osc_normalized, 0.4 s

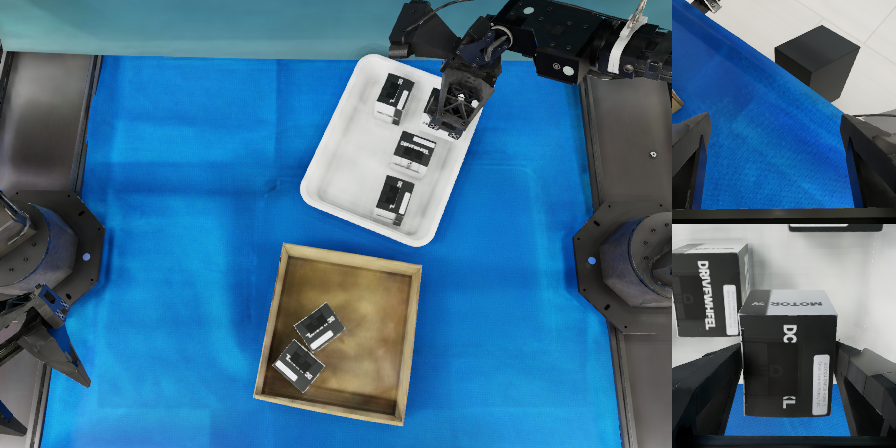R 221 -156 115, 6 13 -99, 93 -37 1, 47. L -198 298 246, -63 -54 -56, -65 76 -1, 70. Camera -161 6 800, 28 0 -96, 2 -100 1

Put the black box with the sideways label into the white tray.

[0.104, -0.024, -0.273, 0.009, 0.003, 0.011, -0.22, 0.000, 0.000, 0.000, 0.000, 0.000, 0.000, -1.00]
